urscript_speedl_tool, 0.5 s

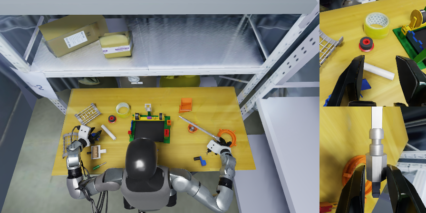R 358 969 296, 6 60 80, 42 -74 53, 22. L -326 939 338, 39 49 78, 91 -5 -42, 38. Camera 1116, 2 89 46, 100 -2 0

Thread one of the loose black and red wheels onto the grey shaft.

speedl(in_tool([0.013, 0.023, 0.026, -0.30, 0.30, -0.54]), a=5) # right
rq_move(255) # right
speedl(in_tool([0.000, 0.001, -0.001, 0.00, -0.01, 0.00]), a=5) # left
rq_move(140) # left
